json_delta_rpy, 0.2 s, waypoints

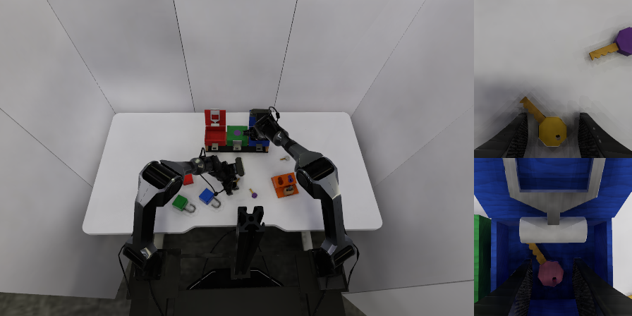R 490 -92 110, 44 -1 -90, -1 -100 0, 32. L 309 12 15, 7 -43 -90, -99 -15 -1, 40. Camera -140 27 1003, 50 -2 -86, -1 -100 2

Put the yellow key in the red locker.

{"right": {"position": {"x": -1.2, "y": 0.3, "z": 2.5}, "rotation": {"roll": 0.2, "pitch": 0.2, "yaw": 0.1}, "grip": 0.33}, "left": {"position": {"x": -0.4, "y": 0.4, "z": -0.4}, "rotation": {"roll": 0.1, "pitch": 0.0, "yaw": 0.0}, "grip": 0.35}}
